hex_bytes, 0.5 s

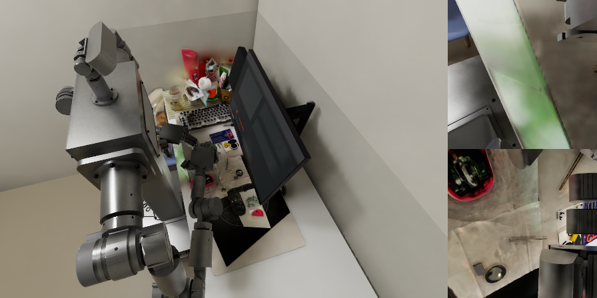R -86 882 541, 14 97 22, -50 26 -82, 35, tips -60 -68 136, -67 -110 133, -42 -127 131, -6 -90 64. L -226 946 642, -6 97 -24, 94 14 32, 100, tips -59 60 142, -82 170 130, -62 200 127, -11 105 32. Camera 973, 0 82 57, 100 0 0

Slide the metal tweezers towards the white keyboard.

800800800800800800B3C8008008008008008008008008008008008007F06C182C7C27C96FA3AC8008008008008008007F980C7FD800800800
